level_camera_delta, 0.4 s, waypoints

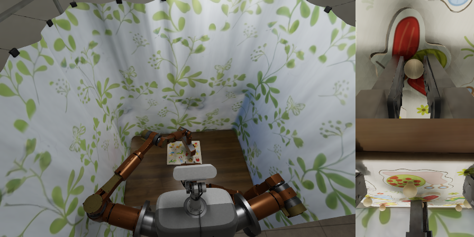R 75 1274 535, -2 71 71, -100 0 -3, 65. L 66 1273 633, 1 100 -1, 44 -1 -90, 11. Camera 1298, -2 78 62, 100 2 0

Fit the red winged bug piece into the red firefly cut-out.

R500502498498501500499 L500500501500499499489
